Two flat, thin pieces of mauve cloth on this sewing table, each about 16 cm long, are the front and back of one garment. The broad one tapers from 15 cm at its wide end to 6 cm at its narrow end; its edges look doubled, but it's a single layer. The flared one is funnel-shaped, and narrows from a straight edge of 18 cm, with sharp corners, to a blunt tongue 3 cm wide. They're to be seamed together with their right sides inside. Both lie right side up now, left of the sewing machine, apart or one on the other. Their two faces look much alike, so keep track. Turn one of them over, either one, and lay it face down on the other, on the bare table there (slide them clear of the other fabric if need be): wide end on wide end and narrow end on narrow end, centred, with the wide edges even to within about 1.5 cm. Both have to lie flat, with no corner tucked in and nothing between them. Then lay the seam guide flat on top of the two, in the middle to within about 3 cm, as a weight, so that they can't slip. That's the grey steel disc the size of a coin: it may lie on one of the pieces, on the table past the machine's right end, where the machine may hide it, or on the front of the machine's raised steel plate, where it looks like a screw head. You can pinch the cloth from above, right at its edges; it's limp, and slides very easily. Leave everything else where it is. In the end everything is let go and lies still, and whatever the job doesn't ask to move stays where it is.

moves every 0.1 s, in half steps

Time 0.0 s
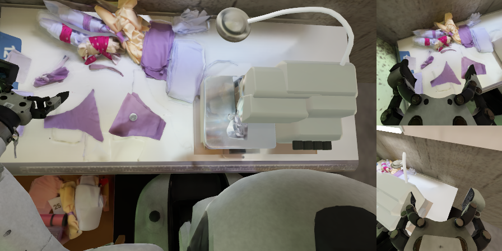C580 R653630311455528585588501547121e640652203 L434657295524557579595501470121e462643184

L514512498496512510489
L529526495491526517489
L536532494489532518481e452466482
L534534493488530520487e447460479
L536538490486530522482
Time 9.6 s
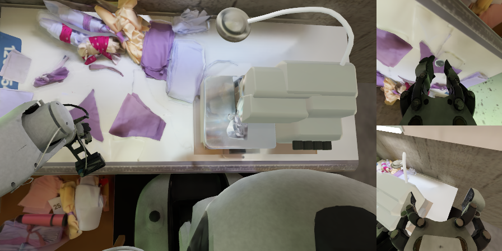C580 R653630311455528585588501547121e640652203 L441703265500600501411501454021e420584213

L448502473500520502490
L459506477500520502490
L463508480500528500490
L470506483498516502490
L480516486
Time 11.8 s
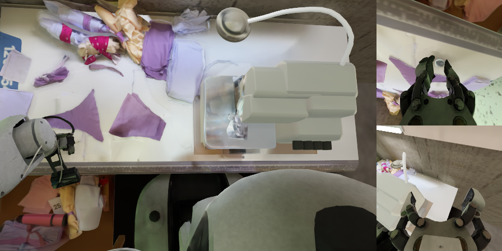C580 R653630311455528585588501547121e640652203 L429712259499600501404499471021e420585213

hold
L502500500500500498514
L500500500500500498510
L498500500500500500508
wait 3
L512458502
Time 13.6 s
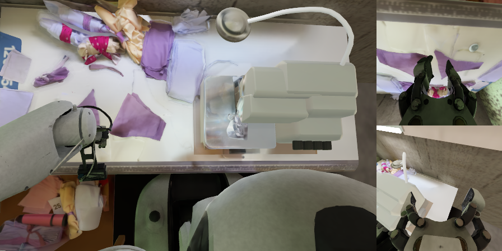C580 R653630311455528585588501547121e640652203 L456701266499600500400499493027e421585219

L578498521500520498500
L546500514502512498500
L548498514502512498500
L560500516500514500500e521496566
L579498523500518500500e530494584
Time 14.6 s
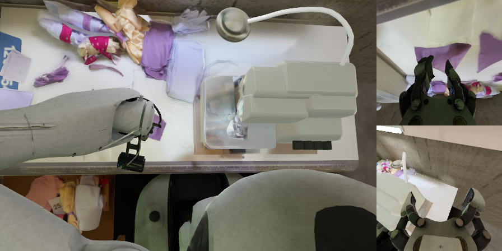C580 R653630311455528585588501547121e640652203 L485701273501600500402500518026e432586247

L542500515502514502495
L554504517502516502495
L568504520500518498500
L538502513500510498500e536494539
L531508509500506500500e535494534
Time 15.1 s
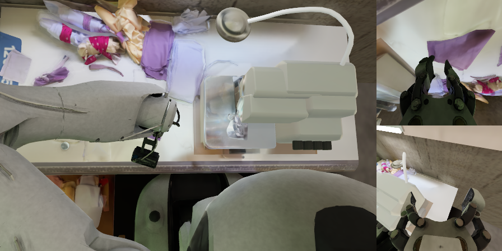C580 R653630311455528585588501547121e640652203 L497702276500600500404500528021e441586258

L527512511502506502500
L531514509
L527512507500504500500
L523508506
L519506505
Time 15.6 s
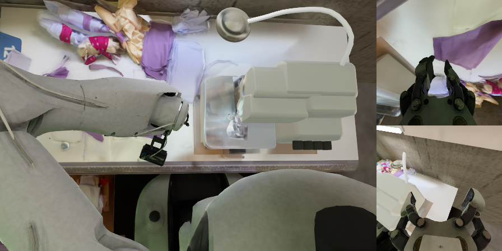C580 R653630311455528585588501547121e640652203 L502705278499600501405499532021e447588263

L515504505500502500500e520496515
L515504505e520494515
L511504506500504500500
L511504506
L510504504
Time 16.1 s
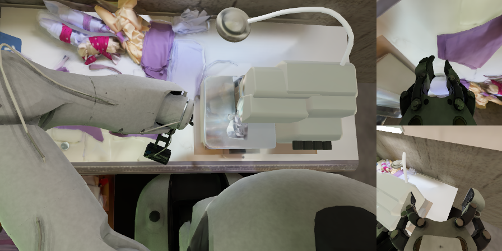C580 R653630311455528585588501547121e640652203 L505706278500600500406500533021e450588266

L508502501
L504500503
L504500503
hold
hold
hold
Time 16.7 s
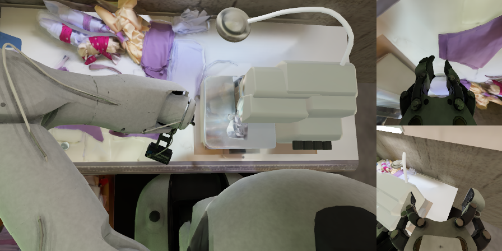C580 R653630311455528585588501547121e640652203 L506706279500600500406500533021e451588266

hold
L500504500
L500510500
L500510500
L500510498
L498512498
L498510498
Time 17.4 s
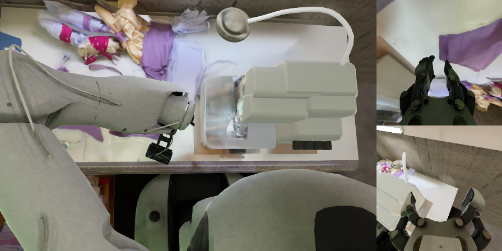C580 R653630311455528585588501547121e640652203 L506709278500600500406500533021e452590267

L498510500
L498512500e511498508
L498510498e511496508
L496506499
L498506502
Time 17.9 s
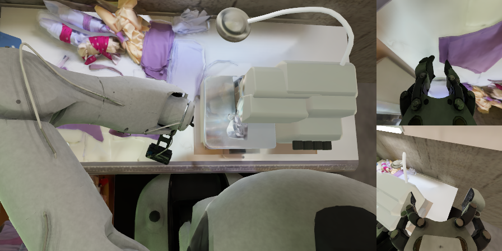C580 R653630311455528585588501547121e640652203 L506711278500600500406500533021e453590267

L498506500
L498506498
L498506498
L498506498
L498506498
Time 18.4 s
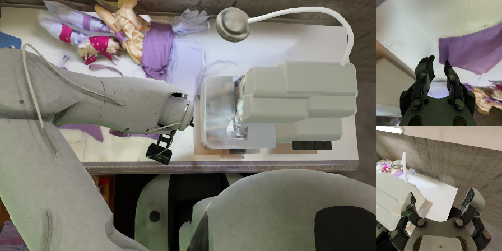C580 R653630311455528585588501547121e640652203 L506712278500600500406500533021e454591268

L498508500e511494508
L498508500e513494508
L496504501
L500500500
hold
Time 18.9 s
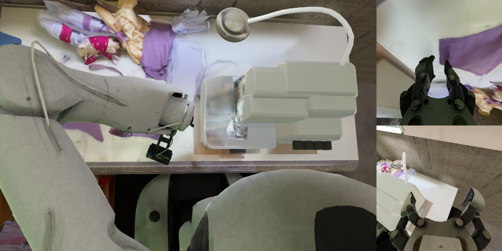C580 R653630311455528585588501547121e640652203 L506713278500600500406500533021e455590269

hold
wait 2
L500498500
L498498500500500500479
L498498500500500500479
L498500500500500500489
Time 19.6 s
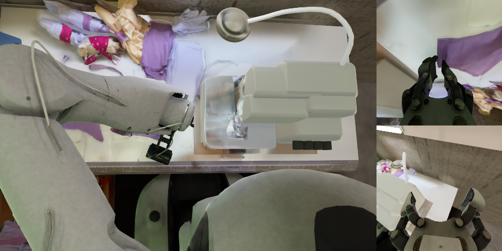C580 R653630311455528585588501547121e640652203 L507712278500600500406500534008e455590269

L500500500500500500493
L500500500500500500493
L500500500500500500493
L491460505498500500493
L483422507496502501493
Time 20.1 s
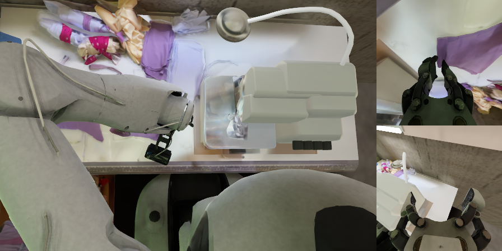C580 R653630311455528585588501547121e640652203 L505708278500600499406500534008e454587268

L473404518
L467404517498502502493
L476444512
L492480511
hold
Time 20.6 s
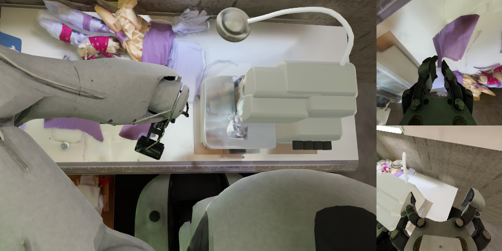C580 R653630311455528585588501547121e640652203 L500693281499600497406500535008e449573264

hold
hold
L483470507
L463442516
L464440534502484498493
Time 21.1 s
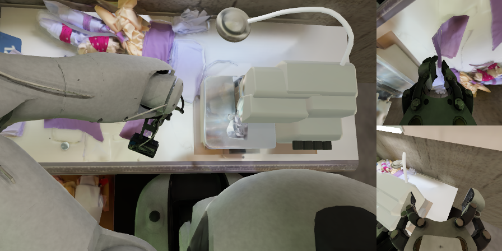C580 R653630311455528585588501547121e640652203 L496687282499600496406500533008e446569261

L473450538502468498493
L485462540502462498493
L491468541502464500493
L500480535502468500493
L508488528502472498493
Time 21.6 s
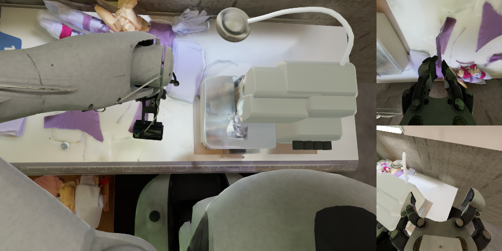C580 R653630311455528585588501547121e640652203 L493679291500600497400500503008e442567257

L509494520500478498493
L506498513500486500493e511492508
L507500509500488500493e514490511
L505500509500488500493
L506500511500486500493
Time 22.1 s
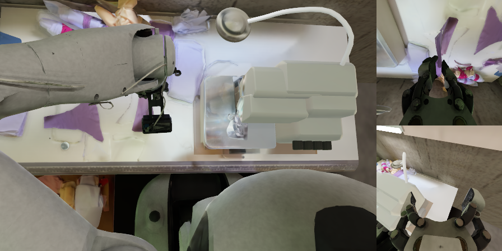C580 R653630311455528585588501547121e640652203 L494678293501600497401500489008e443567258

L508500512500486500493
L510500512500486500493e516492513
L507500507500492500493e514488511
L499498504
hold
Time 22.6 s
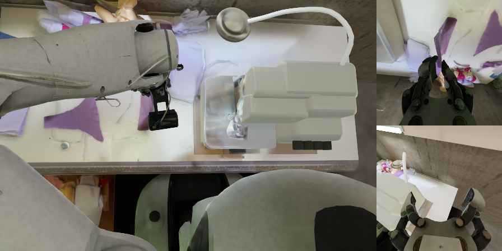C580 R653630311455528585588501547121e640652203 L496678295501600497402500482008e445567259

hold
hold
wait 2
L490486498502500486493
L478472496505500470493
L458466497507496469493
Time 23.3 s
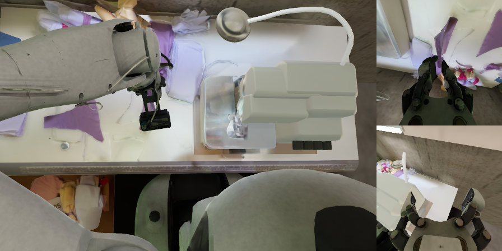C580 R653630311455528585588501547121e640652203 L493675294514599499402514483008e438566252

L452468494507496473493
L445478491505498472493
L439488490504498474493
L431506490504496478493
L433518491504498478493
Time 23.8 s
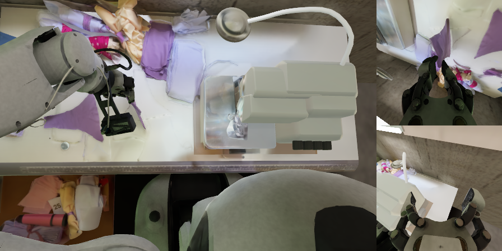C580 R653630311455528585588501547121e640652203 L480672292537593504408537484008e426569232

L431528488503498480493
L431534486503496482493
L457522491499496492493
L453518490499498494493
L447516491502500488493
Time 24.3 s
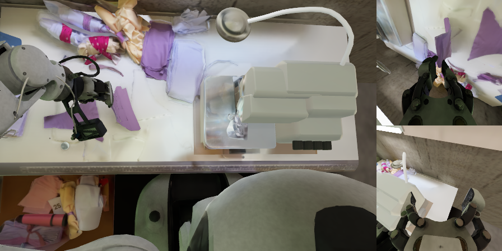C580 R653630311455528585588501547121e640652203 L467677290549587506414549485008e423574225

L453518492499496492493
L459510493
L460502495501500496493e495514483
L456504495e495514481
L474502498
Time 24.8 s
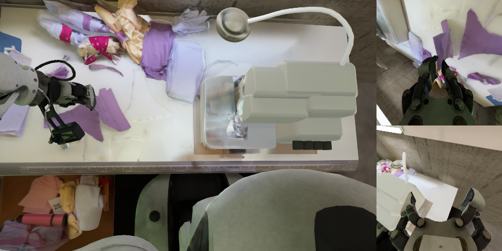C580 R653630311455528585588501547121e640652203 L456679288552585506416552484008e421577221

L480500499
L480500499500498498493
L478500498
L484500497
L486500500
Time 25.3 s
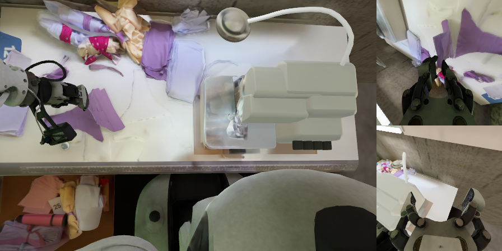C580 R653630311455528585588501547121e640652203 L452679288552585507417553484008e421577220

L486500500
L486500498500500498493
L488500498
L490502498
L494502497
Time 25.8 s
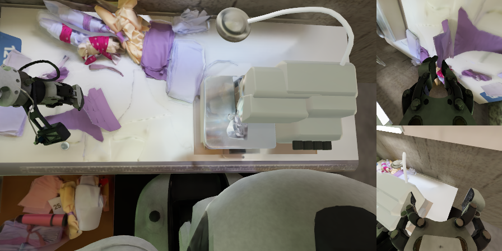C580 R653630311455528585588501547121e640652203 L449679288553585507417553484008e421577221

hold
hold
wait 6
L496500499500514500493
L492500497500526500493
L490502498500532502493
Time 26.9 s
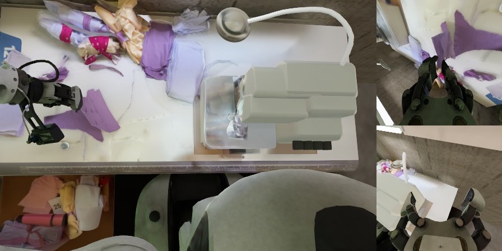C580 R653630311455528585588501547121e640652203 L448679287554584500416554494008e422577224

L488502498500532500493
L488500500500532500493
L488500498500530502493
L490500500502532502493
L490500500502532502493
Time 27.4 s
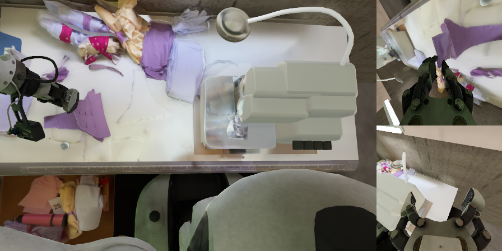C580 R653630311455528585588501547121e640652203 L445679286552584485418554519008e425576233

L496500501500518502493
hold
hold
hold
L501498504
